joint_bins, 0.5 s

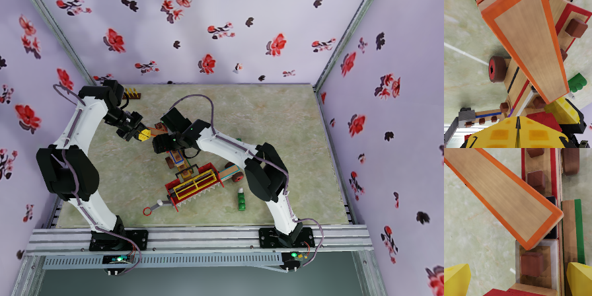R joints 51 120 102 -35 -8 32, 324 138 131, 26 55 -79, 44 -80 -41, 75. L joints -2 105 97 -80 30 -47, 341 209 170, 0 -50 -87, 70 -62 35, 0. Camera -121 -44 912, 48 -3 -88, -2 -100 2

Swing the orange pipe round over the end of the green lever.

128 128 128 128 128 128 205 128 128 113 143 128 127 0
